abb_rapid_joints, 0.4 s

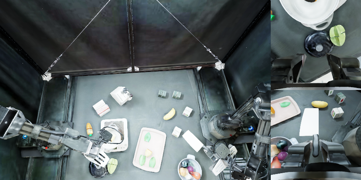R joints 79 -11 47 -29 88 140, -118 -339 123, 58 38 -72, 62 -78 8, 14. L joints -18 -7 31 -8 67 -69, -124 210 123, -11 5 -99, -60 -80 3, 43. Camera -175 1 1009, 42 -1 -91, -6 -100 -2
T_ROB_R: MoveAbsJ [78.6,-10.9,46.5,-29.3,88.4,139.6], vmax, fine, tool0;
T_ROB_R: g_MoveTo 14.0;
T_ROB_L: MoveAbsJ [-18.2,-6.6,31.1,-7.8,66.6,-69.4], vmax, fine, tool0;
T_ROB_L: g_MoveTo 43.1;

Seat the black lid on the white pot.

T_ROB_R: MoveAbsJ [86.5,-7.4,52.5,-27.8,82.1,153.9], vmax, fine, tool0;
T_ROB_R: g_MoveTo 0.0;
T_ROB_L: MoveAbsJ [-24.6,-3.8,34.2,-4.5,60.1,-88.4], vmax, fine, tool0;
T_ROB_L: g_MoveTo 43.9;
